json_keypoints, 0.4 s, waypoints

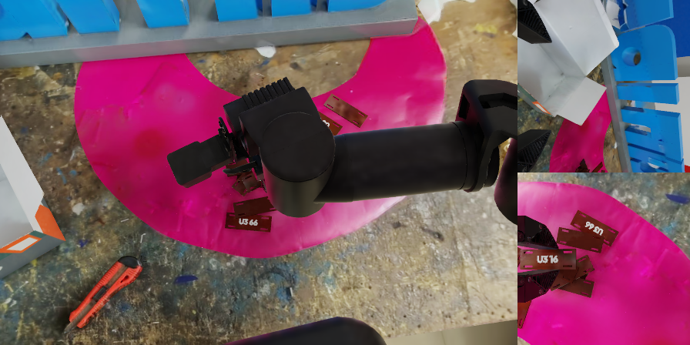R 383 -38 57, 0 0 -100, 96 28 0, 27. L 262 446 297, 75 -31 -58, -38 -93 1, 103. Camera 148 -23 850, 29 -1 -96, -14 -99 -4
{"right": {"points": [382.8, -37.6, 176.9, 360.0, -44.3, 57.0, 405.2, -31.2, 56.9]}, "left": {"points": [172.0, 483.2, 366.6, 238.8, 388.7, 297.3, 285.3, 502.6, 296.0]}}

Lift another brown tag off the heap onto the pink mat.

{"right": {"points": [412.9, -132.3, 167.7, 394.4, -138.4, 47.8, 429.8, -128.2, 47.5]}}
